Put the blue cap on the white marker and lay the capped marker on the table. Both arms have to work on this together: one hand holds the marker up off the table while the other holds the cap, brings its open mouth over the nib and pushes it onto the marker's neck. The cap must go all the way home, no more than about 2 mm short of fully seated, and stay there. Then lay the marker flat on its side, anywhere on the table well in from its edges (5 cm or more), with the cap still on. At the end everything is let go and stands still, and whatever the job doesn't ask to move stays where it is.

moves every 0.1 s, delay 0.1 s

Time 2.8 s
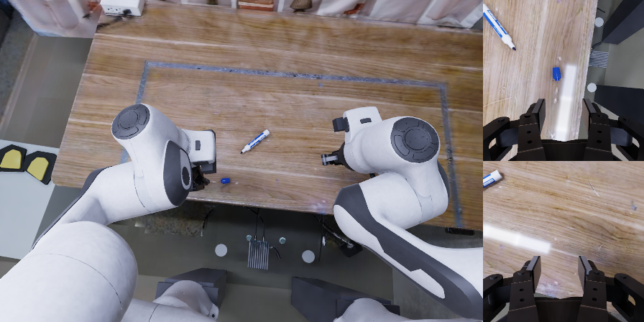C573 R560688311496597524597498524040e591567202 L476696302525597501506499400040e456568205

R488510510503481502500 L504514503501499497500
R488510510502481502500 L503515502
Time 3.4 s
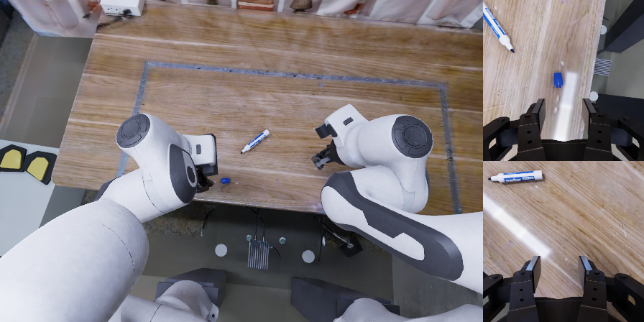C573 R553694316483595524578499562040e589567213 L478704303531595502509499400040e456567215

R488510511501480503500 L503514503501499498500
R488509511501480503500 L504514503500499498500
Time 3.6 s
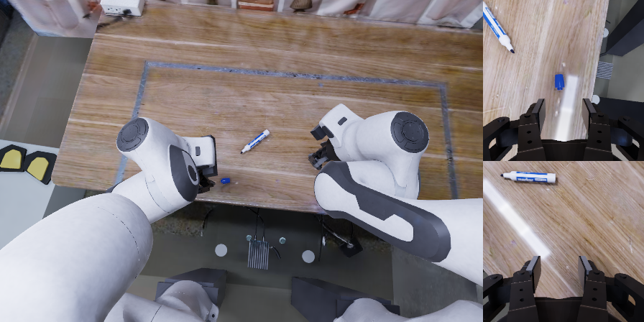C573 R550696318478595522568499573040e587568217 L479707303532595503510500400040e457567218

R488509511502481503500 L503514504500499497500
R487509510502481503500 L503515503500499497500
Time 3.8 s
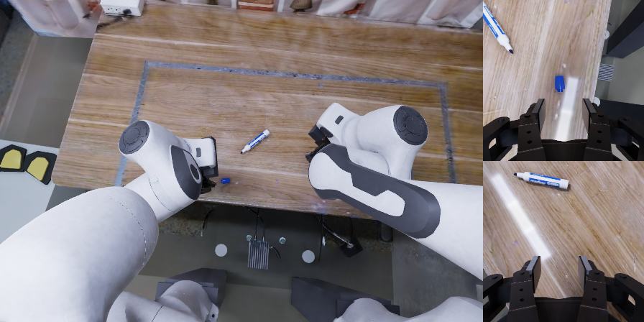C573 R548698320473594520557499582040e584568221 L479710303534594503511499401040e458567222

R488510510501481503500 L503514503501498497500
R489510511500481503500 L504514503501498497500
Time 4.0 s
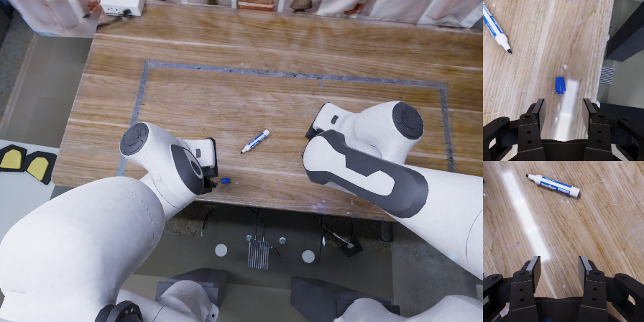C573 R545700321469594517545499589040e580569224 L480713304536593504512499401040e459568226

R488509512500481503500 L503514503501499497500
R487509511501481503500 L503514504501499498500
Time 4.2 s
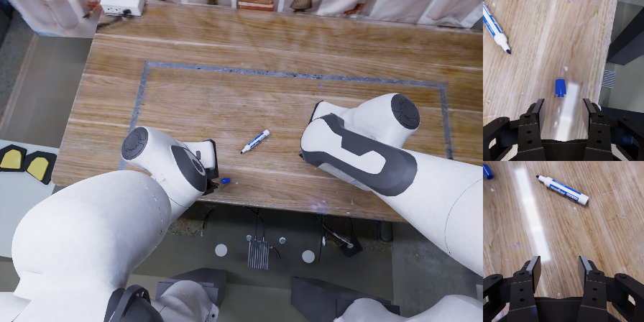C573 R543702323465593512532500595040e576571227 L481716304538593504513499401040e461568230

R489509510501482503500 L503513504501499498500
R493506506500489502500 L503508502
